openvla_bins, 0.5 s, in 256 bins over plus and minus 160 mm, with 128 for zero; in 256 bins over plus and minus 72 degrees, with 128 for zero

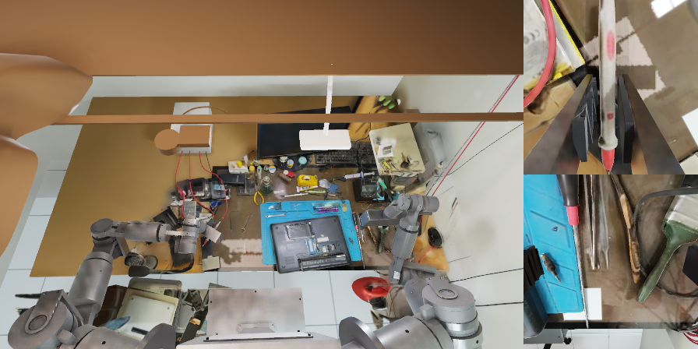R 504 237 1219, 0 47 88, 100 -3 2, 96. L -234 271 1251, 6 33 94, 86 46 -22, 13. Camera 1269, 2 -46 -89

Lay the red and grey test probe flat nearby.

128 128 128 128 128 128 255 138 125 131 128 146 160 25
